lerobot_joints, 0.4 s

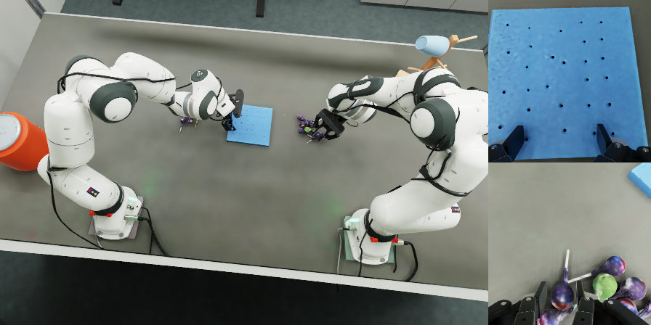R joints 3 19 14 -139 38 143 -155, 393 -313 22, -26 38 -89, 66 74 13, 38. L joints -25 32 -19 -123 -27 165 77, 430 75 18, -2 -37 -93, -100 5 0, 85. Camera -200 -5 1206, 34 2 -94, 9 -100 2
{"right_j1.pos": 2.9, "right_j2.pos": 18.8, "right_j3.pos": 14.0, "right_j4.pos": -138.8, "right_j5.pos": 37.8, "right_j6.pos": 142.9, "right_j7.pos": -155.1, "right_grip.pos": 42, "left_j1.pos": -25.5, "left_j2.pos": 31.9, "left_j3.pos": -19.0, "left_j4.pos": -122.7, "left_j5.pos": -26.6, "left_j6.pos": 165.2, "left_j7.pos": 77.2, "left_grip.pos": 95}

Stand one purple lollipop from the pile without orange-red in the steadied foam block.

{"right_j1.pos": 2.8, "right_j2.pos": 19.6, "right_j3.pos": 14.2, "right_j4.pos": -138.7, "right_j5.pos": 36.4, "right_j6.pos": 143.5, "right_j7.pos": -153.9, "right_grip.pos": 43, "left_j1.pos": -25.6, "left_j2.pos": 32.5, "left_j3.pos": -19.0, "left_j4.pos": -122.6, "left_j5.pos": -26.5, "left_j6.pos": 165.8, "left_j7.pos": 77.4, "left_grip.pos": 95}
